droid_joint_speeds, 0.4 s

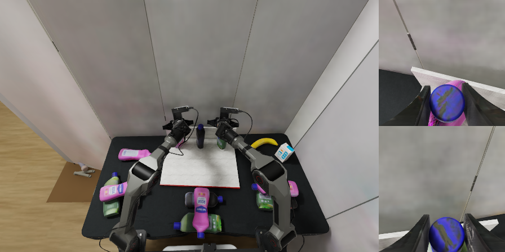R joints 29 119 -103 -53 43 67, 553 -144 229, 80 -15 -58, -18 -98 2, 30. L joints -32 126 -115 43 53 -61, 549 116 221, 72 19 -66, 23 -97 -2, 30. Camera -115 41 975, 65 0 -76, -2 -100 -2

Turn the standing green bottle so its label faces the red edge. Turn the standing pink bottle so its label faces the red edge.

[-0.29, -0.27, 0.39, 1.02, -0.81, -1.47, 1.00, 0.28, -0.33, 0.54, -0.73, -0.82, 1.19, 1.00]
